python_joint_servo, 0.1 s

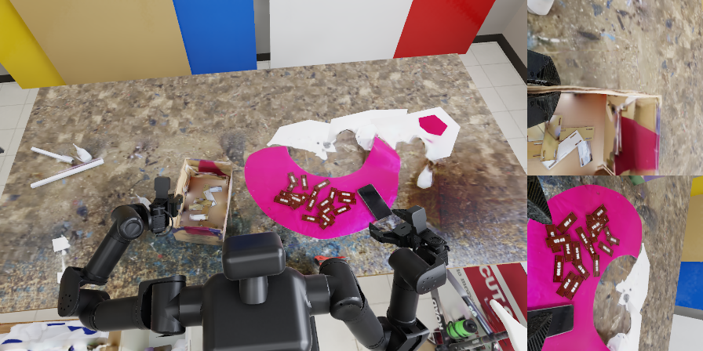R joints 23 -25 -71 -151 4 74 95, 268 -446 259, 75 31 -59, 38 -92 1, 95. L joints -11 67 -2 -129 110 57 55, 468 296 159, 68 -4 -73, -14 -99 -7, 3. Camera -141 -31 1329, 50 -2 -87, -9 -100 -2
right.servo_j([0.406, -0.434, -1.241, -2.636, 0.073, 1.299, 1.666])
right.gripper.move(0.095)
left.servo_j([-0.193, 1.174, -0.033, -2.243, 1.919, 0.987, 0.963])
left.gripper.move(0.003)

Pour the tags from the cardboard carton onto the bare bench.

left.servo_j([-0.386, 1.189, -0.128, -2.216, 1.841, 1.133, 0.836])
left.gripper.move(0.000)
